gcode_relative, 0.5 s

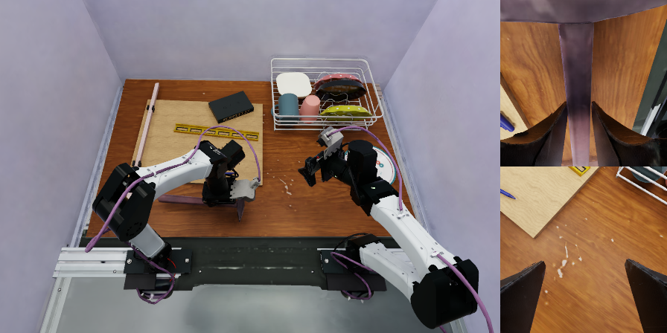R 271 -164 167, 70 56 -43, 63 -78 0, 86. L 181 142 57, -10 -12 -99, -99 7 9, 24. Camera -184 51 936, 49 -3 -87, 0 -100 3

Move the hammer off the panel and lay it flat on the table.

T2 G91 G1 X-1.5 Y0.2 Z-24.8 A0.1 B-0.1 C0.1 S0.0
